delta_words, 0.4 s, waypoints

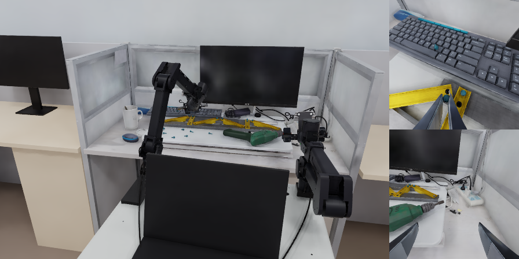R 459 482 1133, 21 11 97, 98 -11 -19, 88. L -28 535 1511, -25 63 73, 95 -1 32, 9. Camera 593, 0 39 92, 100 -1 0

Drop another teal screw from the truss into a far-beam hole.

R right 0 L left 5 down 6 away 10 tipnear 1 close 9
